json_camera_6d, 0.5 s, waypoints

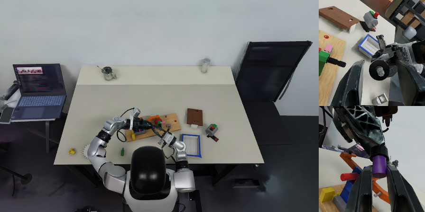R -30 119 1019, -82 -56 6, 57 -82 9, 14. L -49 102 1005, 95 9 29, 23 40 -89, 35. Camera 1068, 2 -57 -82
{"right": {"position": [-0.030, 0.119, 1.019], "rotation": [-0.001, -0.110, -0.994, 0.566, -0.820, 0.090], "gripper": 0.014}, "left": {"position": [-0.049, 0.102, 1.005], "rotation": [0.198, -0.912, -0.358, 0.227, 0.398, -0.889], "gripper": 0.035}}

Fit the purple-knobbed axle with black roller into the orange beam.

{"right": {"position": [-0.030, 0.119, 1.019], "rotation": [-0.001, -0.111, -0.994, 0.565, -0.820, 0.091], "gripper": 0.000}, "left": {"position": [-0.106, 0.097, 0.996], "rotation": [0.247, -0.895, -0.371, 0.245, 0.429, -0.870], "gripper": 0.036}}
